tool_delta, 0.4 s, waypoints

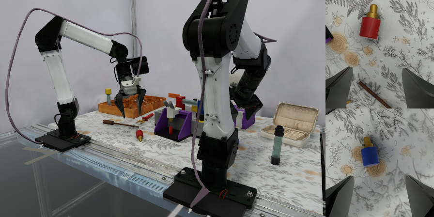R 270 235 752, -8 78 62, 95 -13 29, 64. L -127 248 856, 23 90 -37, -93 10 -36, 61. Camera 350, 0 26 97, 100 1 0

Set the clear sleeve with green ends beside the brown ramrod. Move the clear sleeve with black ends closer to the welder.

R497519444451503540499 L463530438527469450503
